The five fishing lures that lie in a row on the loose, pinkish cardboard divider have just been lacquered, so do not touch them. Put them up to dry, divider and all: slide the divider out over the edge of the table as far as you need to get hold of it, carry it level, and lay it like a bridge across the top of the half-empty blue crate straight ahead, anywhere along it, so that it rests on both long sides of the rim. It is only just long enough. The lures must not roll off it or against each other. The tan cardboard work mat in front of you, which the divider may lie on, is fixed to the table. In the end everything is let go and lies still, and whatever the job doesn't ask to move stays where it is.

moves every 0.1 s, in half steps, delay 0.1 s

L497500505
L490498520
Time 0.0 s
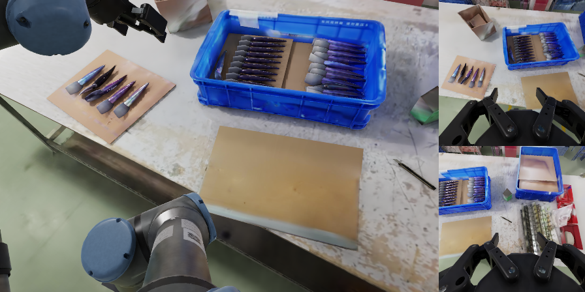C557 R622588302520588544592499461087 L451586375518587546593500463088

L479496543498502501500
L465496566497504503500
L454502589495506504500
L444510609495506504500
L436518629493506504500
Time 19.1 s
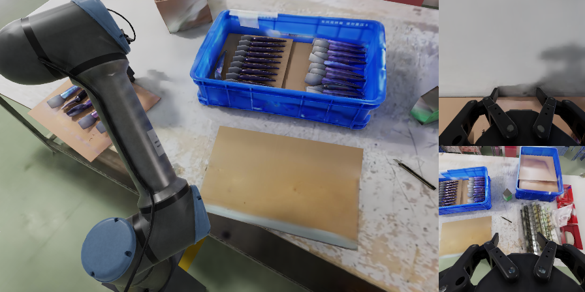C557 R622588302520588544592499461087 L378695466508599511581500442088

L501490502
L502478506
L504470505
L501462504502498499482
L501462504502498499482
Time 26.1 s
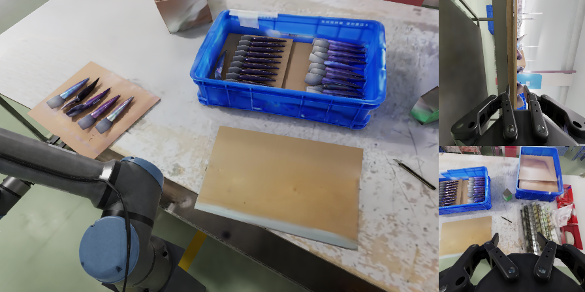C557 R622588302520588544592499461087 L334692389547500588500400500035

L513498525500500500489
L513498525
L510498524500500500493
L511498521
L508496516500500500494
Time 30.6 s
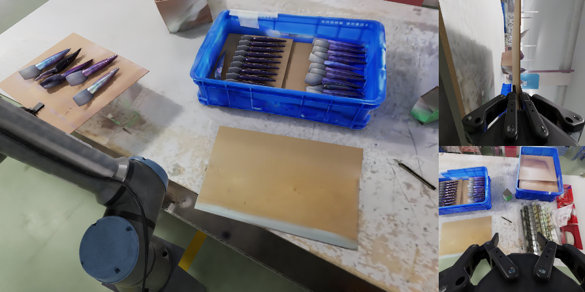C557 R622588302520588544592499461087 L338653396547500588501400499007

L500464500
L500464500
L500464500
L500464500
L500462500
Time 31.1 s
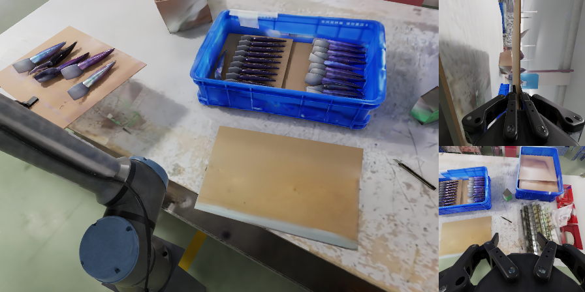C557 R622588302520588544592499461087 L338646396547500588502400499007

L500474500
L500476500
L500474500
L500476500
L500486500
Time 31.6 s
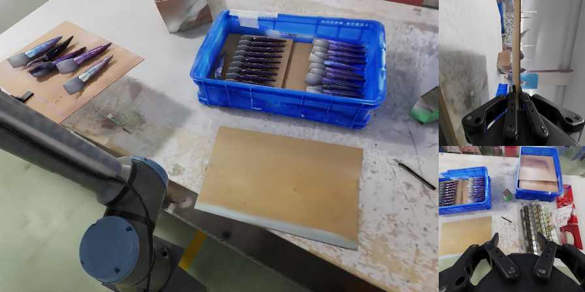C557 R622588302520588544592499461087 L338640396547500588502400499007

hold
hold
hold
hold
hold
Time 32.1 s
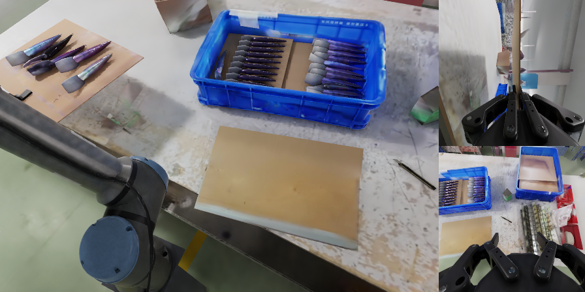C557 R622588302520588544592499461087 L338639396547500588502400499007

hold
L502500506
L508500523500506500493
L516498547500514500493
L529498573500524500493
L544500595500532500493
L564500616502538499493
L584502632501544497493
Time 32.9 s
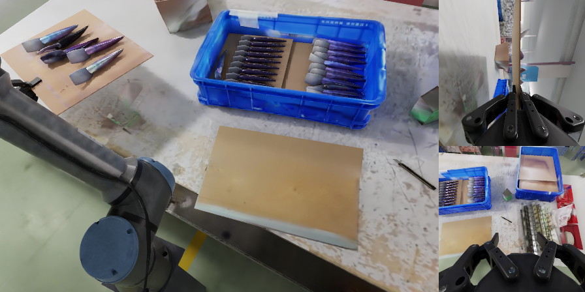C557 R622588302520588544592499461087 L344638410561500580503400498007

L608504641501548497493
L631506646499552498493
L658508645500554500493
L682512640500554500493
L702514626501556497493
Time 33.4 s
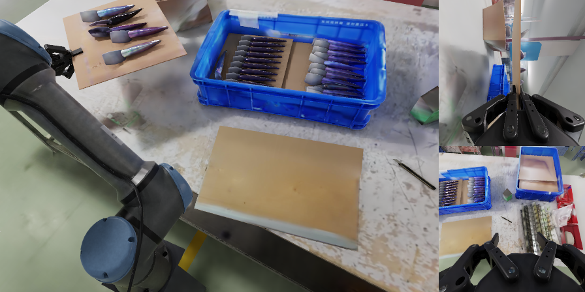C557 R622588302520588544592499461087 L372638443587499550501400497007

L716518609501554497493
L726518589501554497493
L728520565499550498493
L719520543499546498493
L704522523499542498493
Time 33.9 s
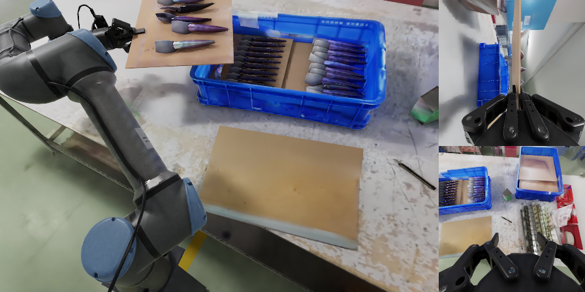C557 R622588302520588544592499461087 L422641464599498510498400496007

L680520509499536498493
L651518498499530498493
L612514494499522498493
L568512494500514500493
L528508497500506500493
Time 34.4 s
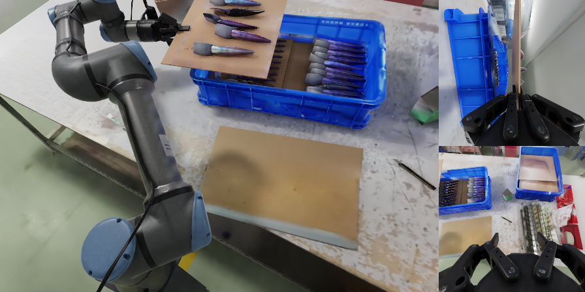C557 R622588302520588544592499461087 L457643465599497485496400497007

L508506499
L500502500
hold
L500504500
L500504500
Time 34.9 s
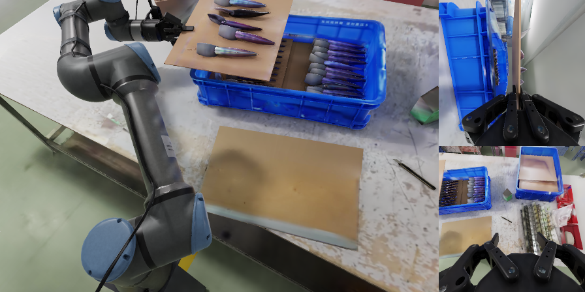C557 R622588302520588544592499461087 L459644465599497484496400497007

L500504500
L500504500
L500504500
L500504500
L500504500
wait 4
L503508501
L503516503
L503524503498500501493
L503524503
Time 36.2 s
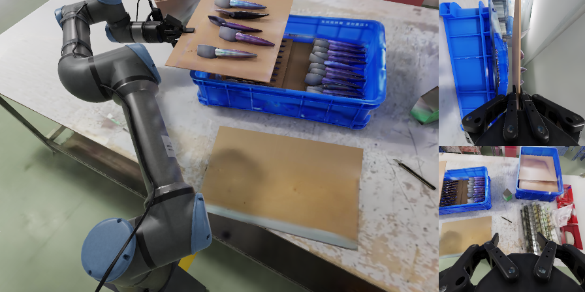C557 R622588302520588544592499461087 L459646465599497484496400497007

L503520501
L503518501
L502516499498500501493
L502516499
L502514499
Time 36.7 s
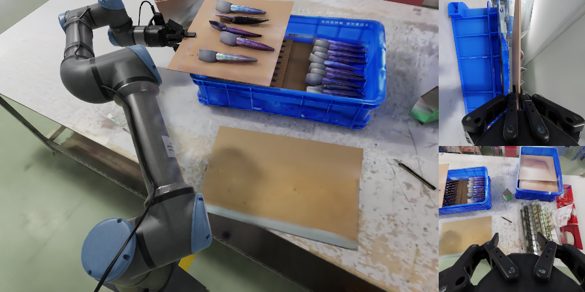C557 R622588302520588544592499461087 L460651466599497484497400498007

L501508502
L501508502
L501510502497500499493
L500508500
L502508499
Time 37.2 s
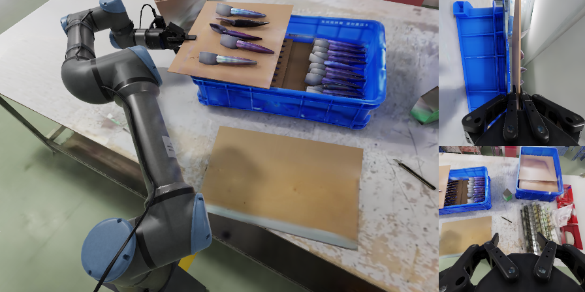C557 R622588302520588544592499461087 L460654466599497484496400499007

hold
L500502500
L501502502
L501502502
L500504500
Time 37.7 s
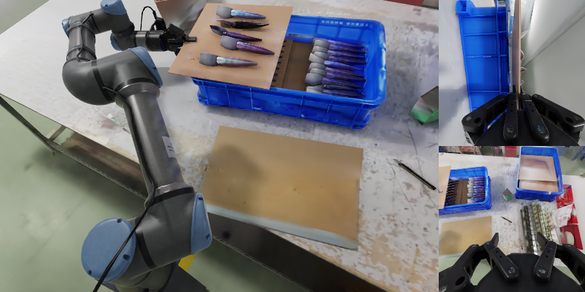C557 R622588302520588544592499461087 L460655466599496484496400500007

L502504499499500503493
L500504500
L501498502
L501498502
L500500500
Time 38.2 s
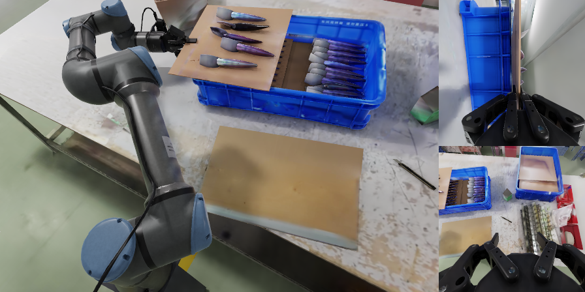C557 R622588302520588544592499461087 L460656466599497484497400500007

L500504500
hold
L500502500501500502493
L500502500
L500500500499500504493
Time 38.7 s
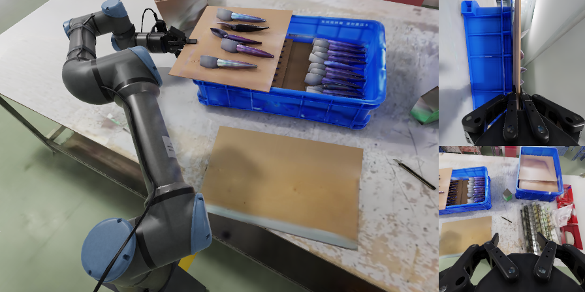C557 R622588302520588544592499461087 L460658466599498484498400500007

L501496502
L501494502
L501494502
L500496500
hold
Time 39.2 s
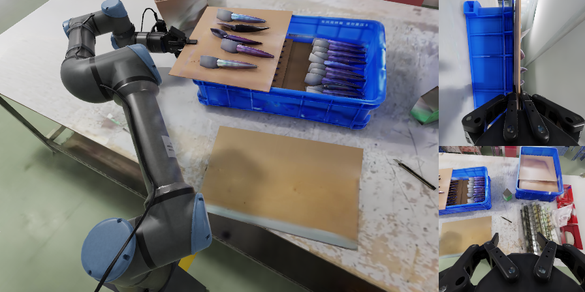C557 R622588302520588544592499461087 L460658466599499484499400500007

hold
L501494502
L501494502
L501494502
hold
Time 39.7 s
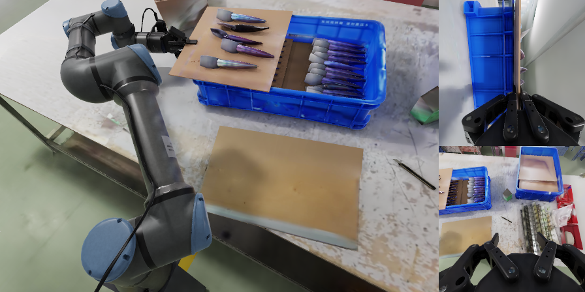C557 R622588302520588544592499461087 L460658466599499484499400500007

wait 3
L500500500
L500502500
L500504500501500502514
L500504500
L499504498501500502510
hold
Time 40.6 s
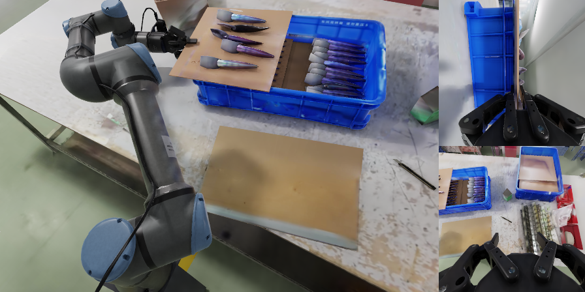C557 R622588302520588544592499461087 L460658466599500484500400500018

L500502500500500500505
L500502500500500500509
L500502500500500500509
L499506498
hold
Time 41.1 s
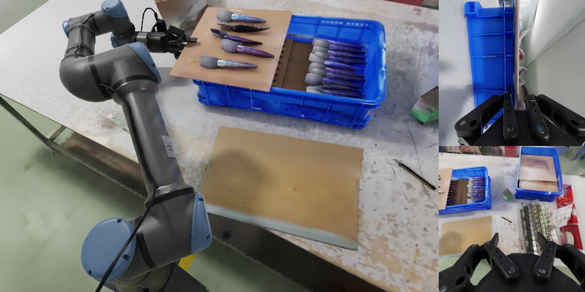C557 R622588302520588544592499461087 L460658466599500484500400500026

hold
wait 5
L497500499500500500540
L496500499500500500540
L487500498500500500540
L482500496500500500540
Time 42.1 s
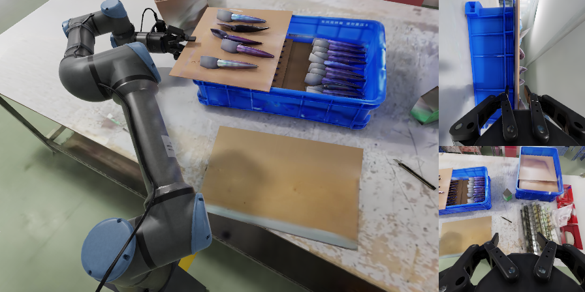C557 R622588302520588544592499461087 L459658466599500484500400500044

L473502494499500498537
L472502492499500498525
L468502494500500500514
L470504493
L471498495
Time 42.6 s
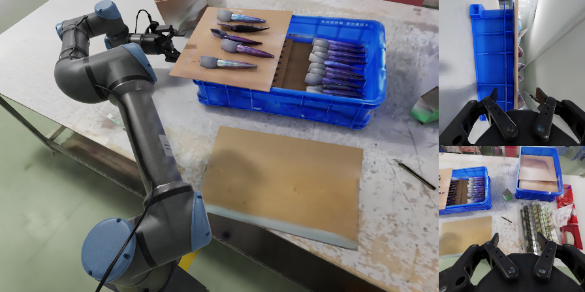C557 R622588302520588544592499461087 L453658464599500484500400500087

L471496495
L471494495
L471492495
L473488496
L476484497
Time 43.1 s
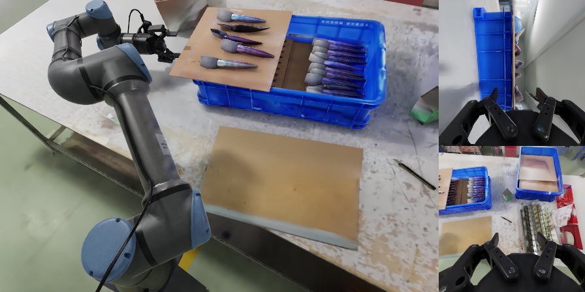C557 R622588302520588544592499461087 L447656463599500484500400500087

L480480498
L484480497
L489476497
L491472499
L494468500
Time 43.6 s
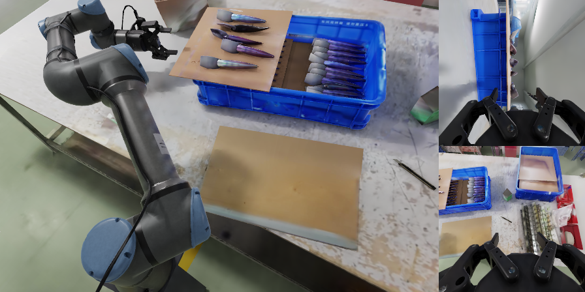C557 R622588302520588544592499461087 L443651462599500484500400500087

L494468500
L496468501
L496468501
L498470501
L497470499
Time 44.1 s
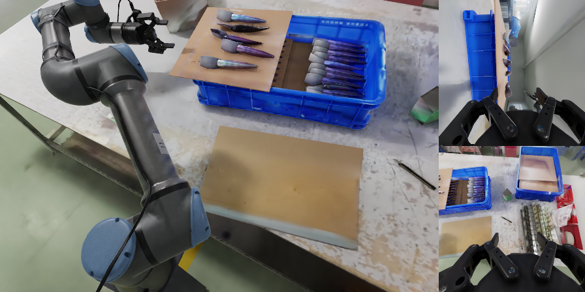C557 R622588302520588544592499461087 L442644463599500484500400500087

L500480500
L500490500
hold
hold
hold
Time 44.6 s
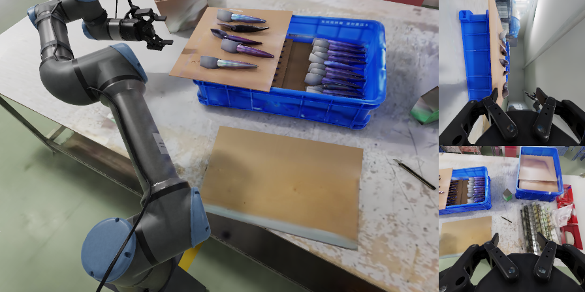C557 R622588302520588544592499461087 L441641462599500484500400500087

hold
hold
hold
hold
hold
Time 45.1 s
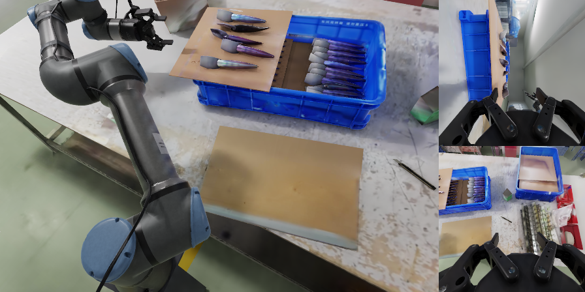C557 R622588302520588544592499461087 L441641462599500484500400500087

hold
hold
hold
hold
hold
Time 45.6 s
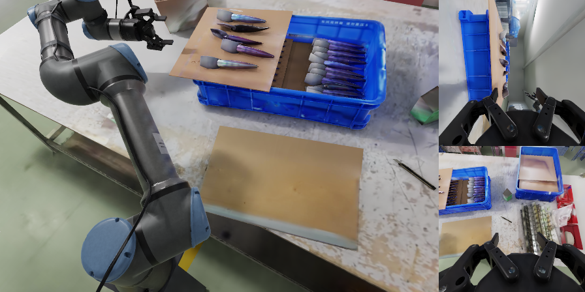C557 R622588302520588544592499461087 L441641462599500484500400500087

done
